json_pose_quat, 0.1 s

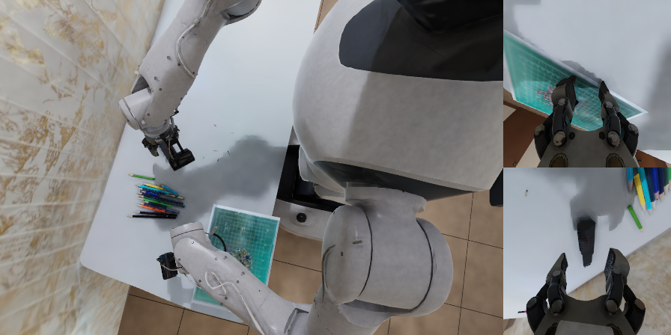R 480 66 71, 14 14 -98, 71 68 19, 71. L 291 374 16, 0 20 -98, 48 -86 -17, 39. Camera 170 210 851, 3 -15 -99, -98 -18 0
{"right": {"position": [0.480, 0.066, 0.071], "rotation": [0.036, 0.393, 0.915, 0.091], "gripper": 0.071}, "left": {"position": [0.291, 0.374, 0.016], "rotation": [0.096, -0.964, -0.246, -0.024], "gripper": 0.039}}

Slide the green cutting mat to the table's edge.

{"right": {"position": [0.478, 0.068, 0.070], "rotation": [0.032, 0.393, 0.914, 0.090], "gripper": 0.070}, "left": {"position": [0.279, 0.375, 0.015], "rotation": [0.096, -0.964, -0.247, -0.022], "gripper": 0.040}}
